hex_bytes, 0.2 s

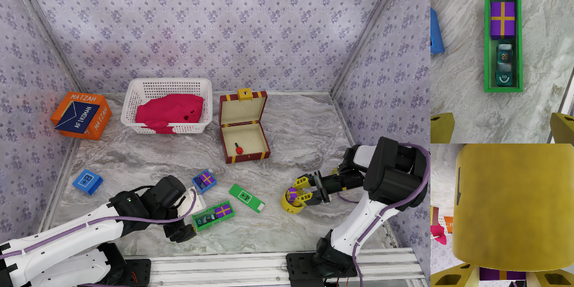R 288 772 344, -87 49 -6, 8 1 -100, 33. L -70 749 249, 46 87 20, 40 0 -92, 73. Camera 848, 2 82 57, 100 -2 0

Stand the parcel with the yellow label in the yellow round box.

80B80E8037FA7FC80FC20800800800800800800382
